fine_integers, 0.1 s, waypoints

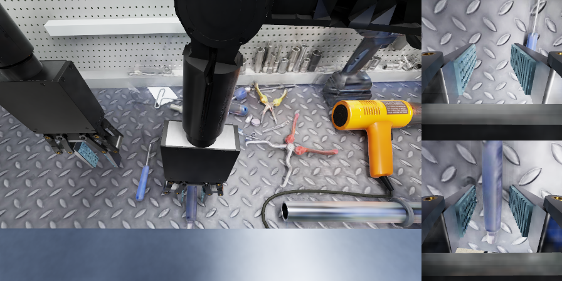R 254 41 27, -1 14 -99, 1 -99 -14, 36. L 310 215 76, 0 0 -100, 2 -100 0, 38. Base. Head 0 55. Camera 112 0 422, 57 1 -82, 0 -100 -1
25428,4084,2678,-30055,-227,73,3609,30966,21525,7621,31402,328,6,3799,0,0,0,-8,9606

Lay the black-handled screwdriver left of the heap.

25629,4084,6679,-30069,-223,73,3766,30966,21522,7621,31460,291,-22,3988,-10,-6,-3,0,9528
